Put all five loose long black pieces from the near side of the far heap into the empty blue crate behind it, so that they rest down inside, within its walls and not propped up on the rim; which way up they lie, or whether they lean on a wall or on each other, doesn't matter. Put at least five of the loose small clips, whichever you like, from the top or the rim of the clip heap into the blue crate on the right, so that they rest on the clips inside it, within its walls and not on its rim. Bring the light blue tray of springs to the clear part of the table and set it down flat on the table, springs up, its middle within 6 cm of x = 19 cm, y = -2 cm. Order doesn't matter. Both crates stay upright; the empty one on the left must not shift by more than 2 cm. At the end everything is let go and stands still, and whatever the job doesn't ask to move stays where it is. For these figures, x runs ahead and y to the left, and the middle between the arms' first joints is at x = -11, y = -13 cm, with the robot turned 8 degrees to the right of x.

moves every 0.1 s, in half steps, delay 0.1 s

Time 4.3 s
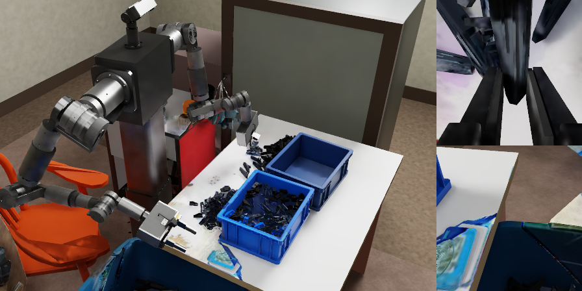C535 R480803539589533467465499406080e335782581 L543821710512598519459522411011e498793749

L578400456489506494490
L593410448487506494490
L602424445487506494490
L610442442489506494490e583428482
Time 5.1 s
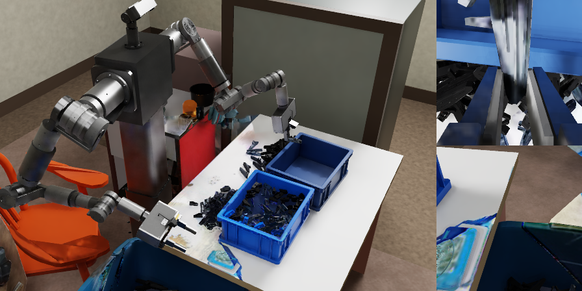C535 R480803539589533467465499406080e335782581 L585799686518598500451509413011e526768736

L610530446491504495490
L590562455490506497490
L576584461488506496490e518476502
L556596473490506497490e509490505
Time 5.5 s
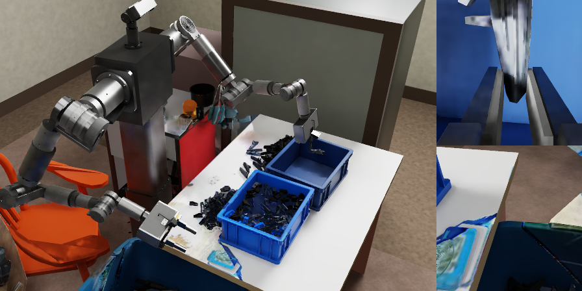C535 R480803539589533467465499406080e335782581 L606811673521597489447502415010e532759734

L540602489494506497490
L523584491
L510568497498500502490
L504546499
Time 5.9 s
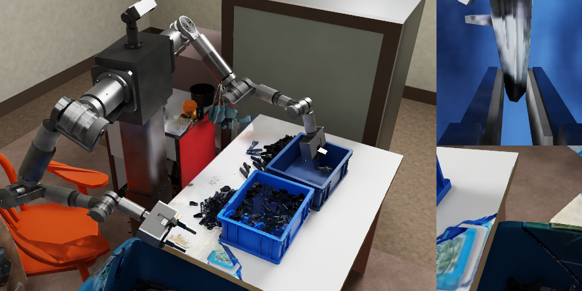C535 R480803539589533467465499406080e335782581 L613830672523596485444500417010e533759733

L500532500
L500516500502500500516
L498504500502500500516
L498498498500500500506
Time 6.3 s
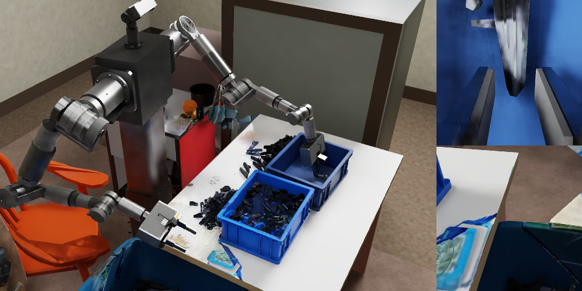C535 R480803539589533467465499406080e335782581 L612834672522596485445500417025e532758732

hold
hold
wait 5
L500488500
L500476500
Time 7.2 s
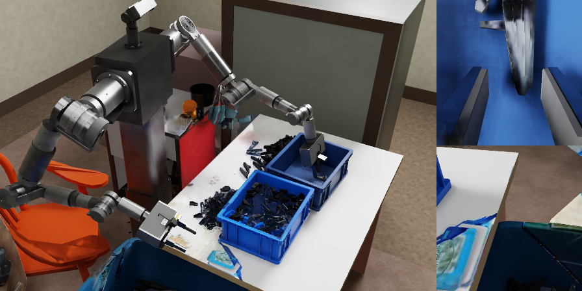C535 R480803539589533467465499406080e335782581 L612833672522596485444500417025e532758733

L490448501500504500500
L481424504502508502500
L467406506505514505500
L453392506507518507500
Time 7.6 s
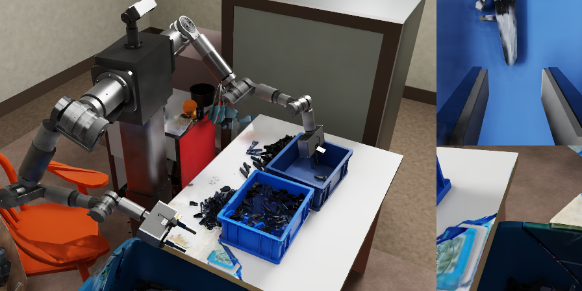C535 R480803539589533467465499406080e335782581 L606819673518598487439501420025e533758734

L429404507505520507508
L404424512505520507508e497518524
L385458515505518507500e485538526
L379480519505516505500
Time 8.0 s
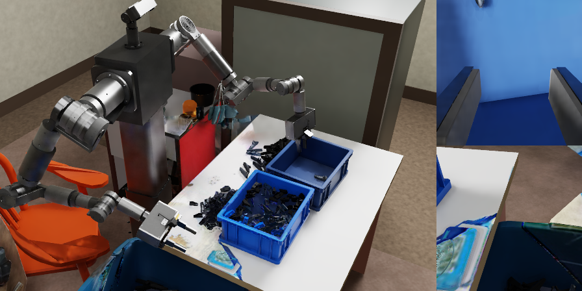C535 R480803539589533467465499406080e335782581 L587801675511599490428501430033e532761737

L371498518505516507500
L369506517505514507500
L371520518505516507500
L373530516505520507500
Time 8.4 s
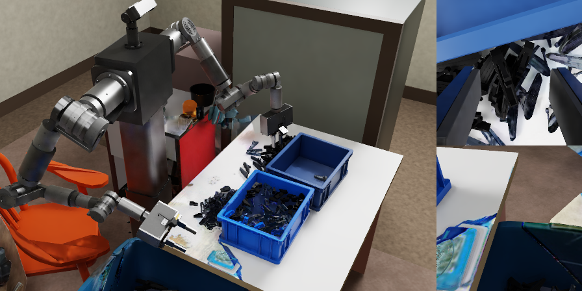C535 R480803539589533467465499406080e335782581 L560802680506600494421501439033e524772741

L391558516507520509500
L409582515509520511500
L439582522505512507500e468538546
L462576529e472532557
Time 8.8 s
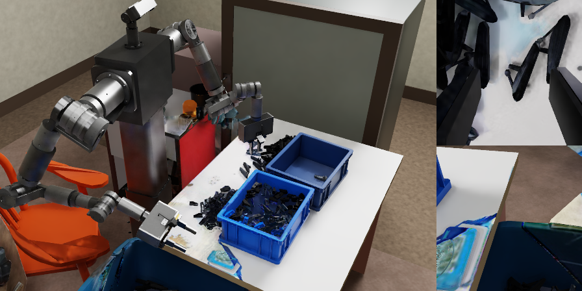C535 R480803539589533467465499406080e335782581 L541816683500600497414498449033e515782745

L482556530
L487536521
L495516509
L500504502
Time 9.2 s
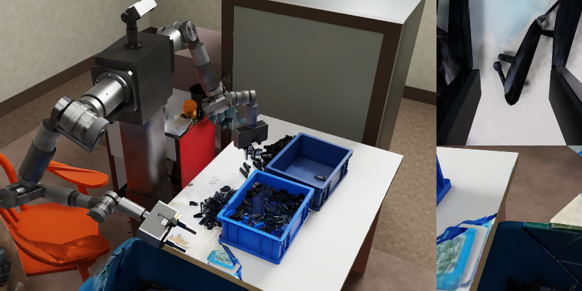C535 R480803539589533467465499406080e335782581 L538824687500600498414498449033e512786752

hold
hold
L497512508
L492524513502498500500
L487542521502494500500
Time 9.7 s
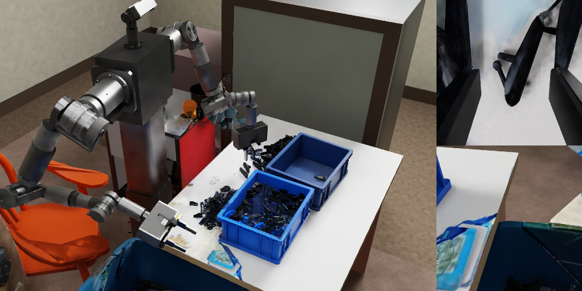C535 R480803539589533467465499406080e335782581 L537826688500600498414499449033e510787754

L483554524500492500500
L483548526
L485536520
L490528515
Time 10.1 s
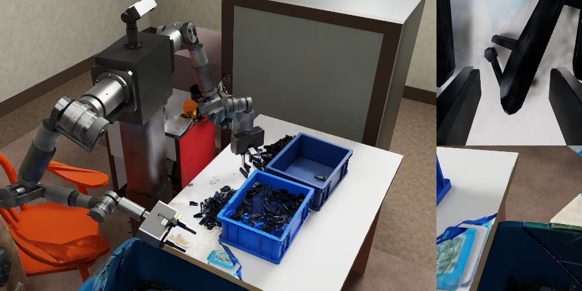C535 R480803539589533467465499406080e335782581 L535835692500600498416499446033e505790760

L492524513
L495516509
L497510506
L498506502500500500467
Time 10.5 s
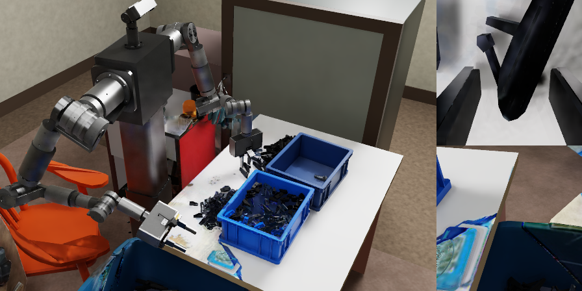C535 R480803539589533467465499406080e335782581 L534839694500600498416499445033e504791762

L498502502500500500467
L500500500500500500479
L500500500500500500479
L500500500500500500479
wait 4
L500486500
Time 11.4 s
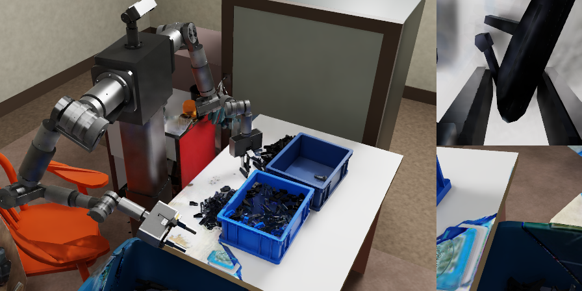C535 R480803539589533467465499406080e335782581 L534839694500600498416499445021e504791762

L502472500
L509448495498498500490
L515428494498494500490
L528400487496488498490
